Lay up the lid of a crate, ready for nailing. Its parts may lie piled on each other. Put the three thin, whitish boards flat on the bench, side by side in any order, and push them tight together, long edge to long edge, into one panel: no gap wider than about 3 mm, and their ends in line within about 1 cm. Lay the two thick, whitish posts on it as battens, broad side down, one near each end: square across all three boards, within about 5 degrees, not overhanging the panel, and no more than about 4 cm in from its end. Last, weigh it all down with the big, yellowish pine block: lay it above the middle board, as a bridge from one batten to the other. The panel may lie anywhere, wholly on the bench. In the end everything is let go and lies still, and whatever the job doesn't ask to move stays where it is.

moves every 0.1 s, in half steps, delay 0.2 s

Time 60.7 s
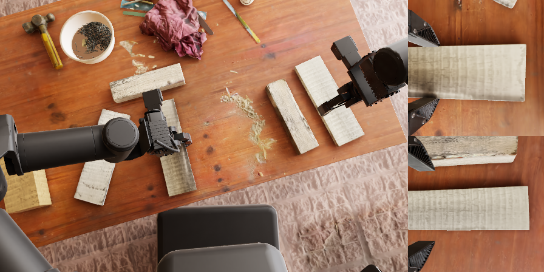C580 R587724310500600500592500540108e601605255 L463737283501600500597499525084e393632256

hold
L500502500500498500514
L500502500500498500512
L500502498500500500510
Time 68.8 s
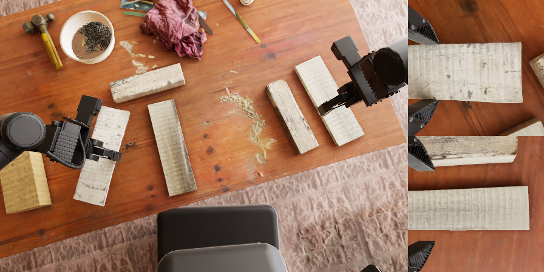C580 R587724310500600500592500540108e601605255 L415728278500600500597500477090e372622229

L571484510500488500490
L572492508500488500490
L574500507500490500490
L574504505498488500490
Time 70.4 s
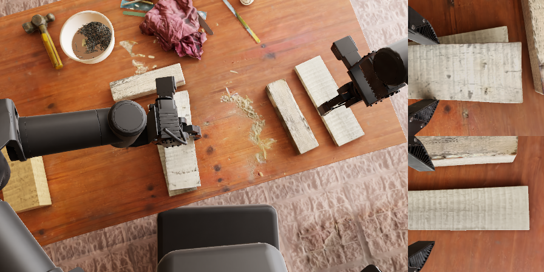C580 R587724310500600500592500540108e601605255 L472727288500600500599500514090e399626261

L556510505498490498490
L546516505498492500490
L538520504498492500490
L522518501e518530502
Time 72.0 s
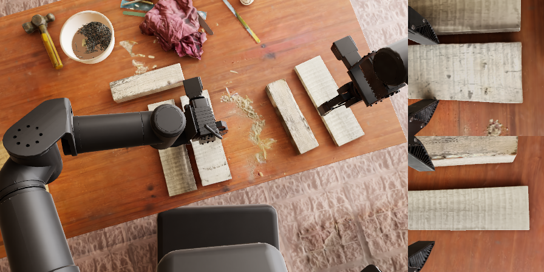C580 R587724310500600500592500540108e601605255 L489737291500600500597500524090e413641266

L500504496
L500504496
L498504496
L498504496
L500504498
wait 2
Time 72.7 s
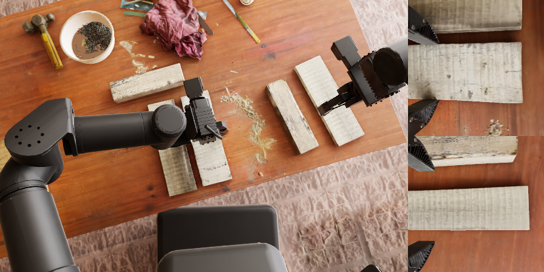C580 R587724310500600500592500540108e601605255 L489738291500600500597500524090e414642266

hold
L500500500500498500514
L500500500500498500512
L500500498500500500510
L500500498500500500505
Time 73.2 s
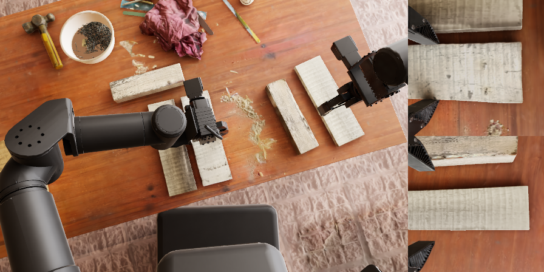C580 R587724310500600500592500540108e601605255 L489738291500600500597500525093e414642266

hold
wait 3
L498486500
L498474500
L493450511502506500508
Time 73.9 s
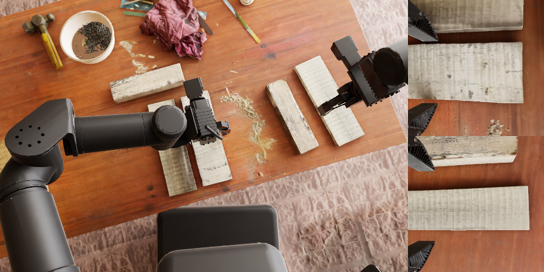C580 R587724310500600500592500540108e601605255 L489738290500600500597500525100e413641266

L486436518504512500508
L470448533506526499506
L457468539506536499500
L446484546506538501500
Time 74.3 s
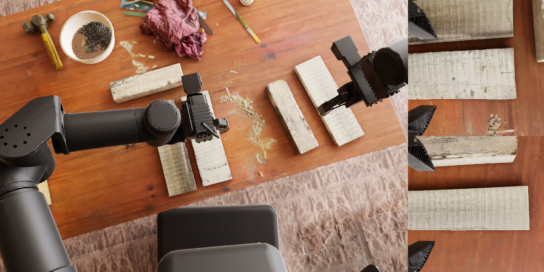C580 R587724310500600500592500540108e601605255 L487729292500600500599500517106e410637266

L446488546506538501500
L446488546508538501500
L446488546508536501500
L446488544506536501500
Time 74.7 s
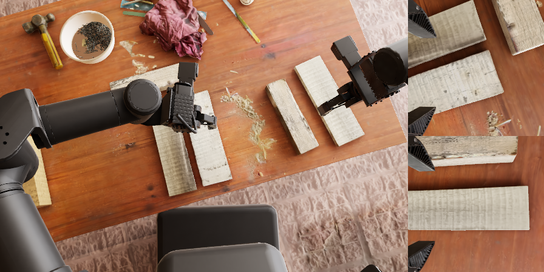C580 R587724310500600500592500540108e601605255 L478726299501600504599499488108e406631265

L444488544506538501500
L446486544506538499500
L447486542504538498500
L448488544506536499500
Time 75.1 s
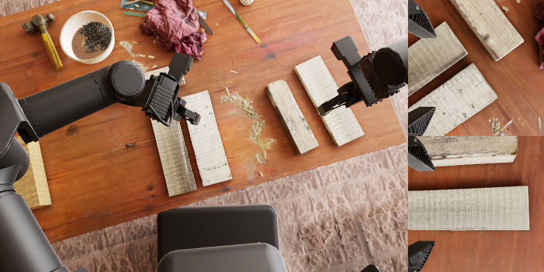C580 R587724310500600500592500540108e601605255 L467725307504600508592500460108e405626265

L450488545506536497500
L453490541504538496500
L453490541504538496500
L458490535504534496500
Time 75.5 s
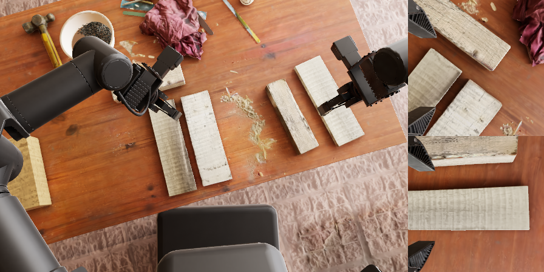C580 R587724310500600500592500540108e601605255 L458724313507599509579500438108e403624264

L458492529502530498500
L461496528502530498500
L461496528502530496500
L461496526502528496500
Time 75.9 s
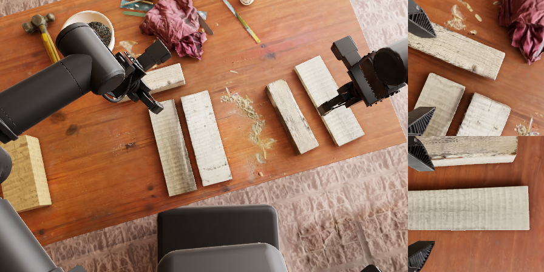C580 R587724310500600500592500540108e601605255 L449723322513599509558500419108e400620262

L463496524502526498500
L472498519502518500500
L474498517502512500500
L478496516500512498500
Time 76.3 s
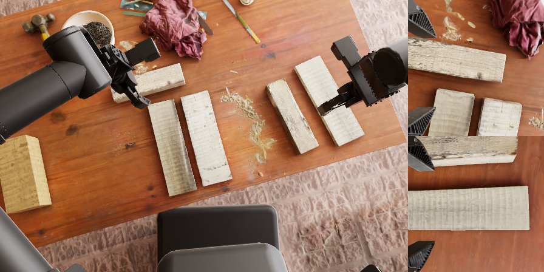C580 R587724310500600500592500540108e601605255 L442722326517598507540500409108e397618261

L478496516500510498500
L482498512502508500500
L487498511502506500500
L489496509500506500500
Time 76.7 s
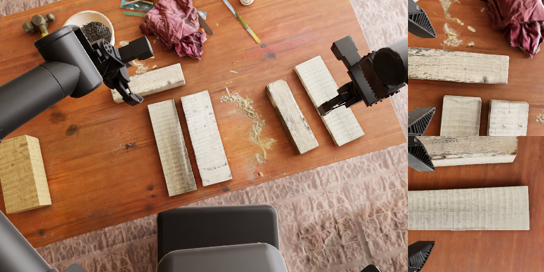C580 R587724310500600500592500540108e601606255 L439722329519598506532500405108e397617260

L489496511500506500500
L489498511502506498500
L489498509502506498500
L489498505
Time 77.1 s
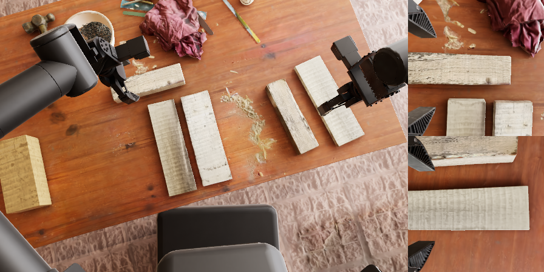C580 R587724310500600500592500540108e601606255 L437722330519598505528500404108e397617260

L496498504
hold
hold
hold
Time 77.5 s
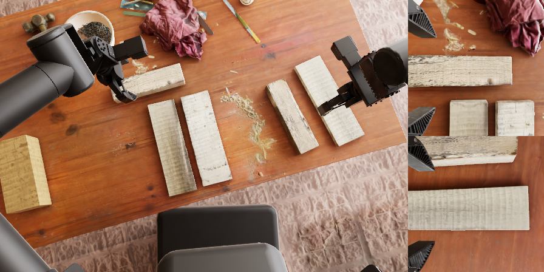C580 R587724310500600500592500540108e600606256 L436722331520598506526500403108e396617260

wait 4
R494520517
R488540535500498500500
R486548533
R491546523
R494544513
R497542510
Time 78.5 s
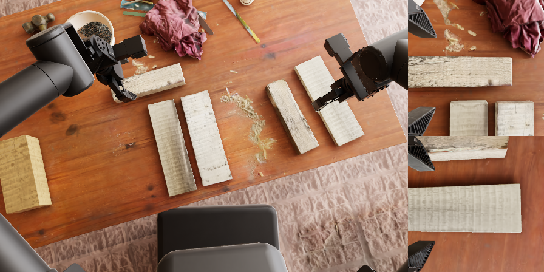C580 R585731316500600500591500541108e595610260 L436722331520598506526500403108e396617260

R498532504
R500524500
R500512500500498500460
R500506500500498500460
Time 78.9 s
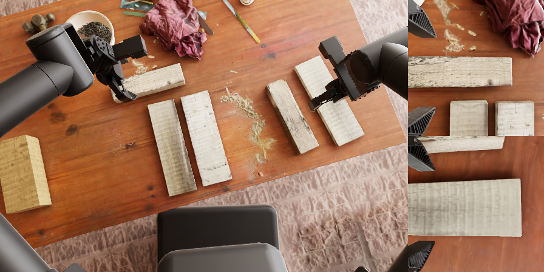C580 R585738318500600499591500541108e592615263 L436722331520598506526500403108e396617260

R498502502500500500460
R500500500500500500460
R500500500500500500460
R500500500500500500460
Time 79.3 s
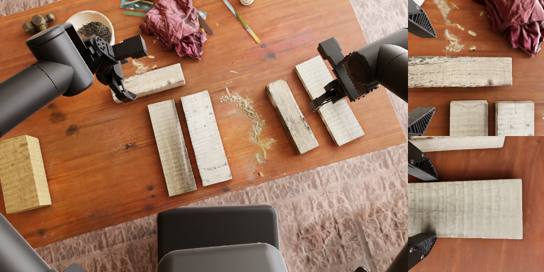C580 R584739318500600499591500541086e592616263 L436722331520598506526500403108e396617260

R500500500500500500460
R500486500
R500470500
R502454502
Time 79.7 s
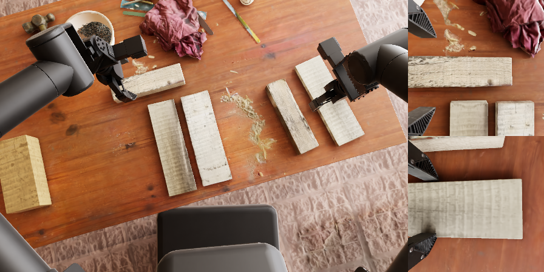C580 R584739317500600499591500542086e592615263 L436722331520598506526500403108e396617260

R502448504
R501466506
R501484506
R502496502
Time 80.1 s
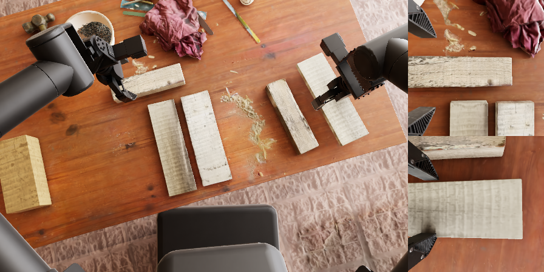C580 R584731317500600499591500542086e593611262 L436722331520598506526500403108e396617260

R502496502
hold
R502496502
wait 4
R486490496
R473480491500502500490
R449472486502504502490
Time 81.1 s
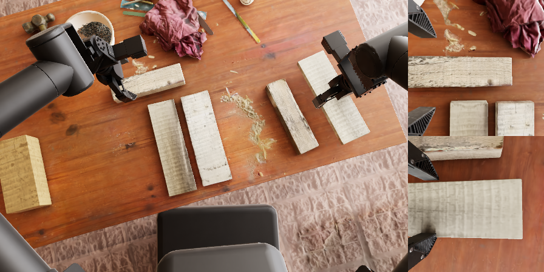C580 R584730317500600499591500541086e593610261 L436722331520598506526500403108e396617260

R437468485
R430476482500502502490
R426484481500504502490
R424494479
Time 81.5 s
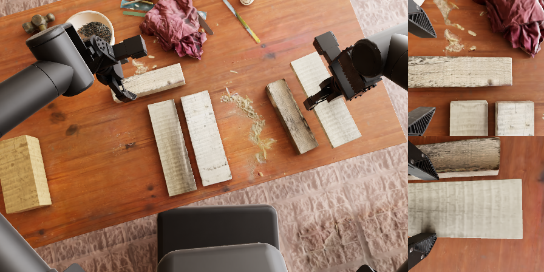C580 R575725314500600500592500538086e594607261 L436722331520598506526500403108e396617260

R424498479500502500490
R424500479500504500490
R424500479
R424502477500502500490
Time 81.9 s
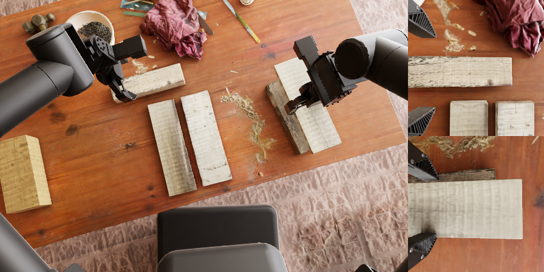C580 R561724310500600500594500535086e591606262 L436722331520598506526500403108e396617260

R422502475500504500490
R425502473
R425502473498502502490
R425502473498504502490
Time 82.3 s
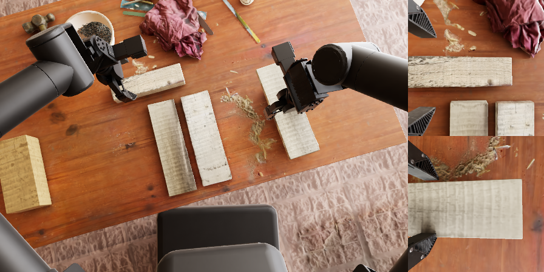C580 R547723306500600500595500531086e587605264 L436722331520598506526500403108e396617260

R424504475
R425508473500502500490
R425512473500504500490
R437518474
